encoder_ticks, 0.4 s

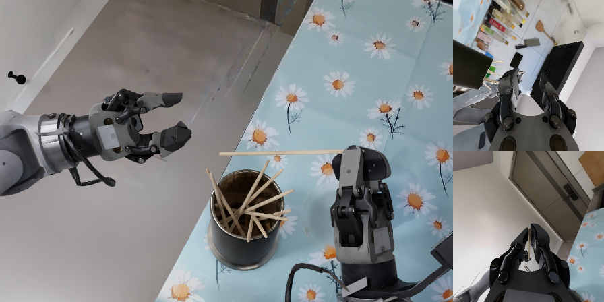R joints -76 -85 73 -124 -31 5 18, 474 -45 322, 78 49 40, 61 -43 -67, 4. L joints 72 -29 -71 -108 -99 14 -27, 472 178 237, 58 -81 10, 47 44 77, 40. Camera 229 -10 757, 39 19 -90, 43 -90 0
1187,1079,2884,631,1696,2099,2256,4,2869,1714,1239,815,927,2202,1745,40

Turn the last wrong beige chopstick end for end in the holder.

1194,1208,2939,583,1720,2007,2349,0,2946,1800,1147,838,871,2216,1672,40
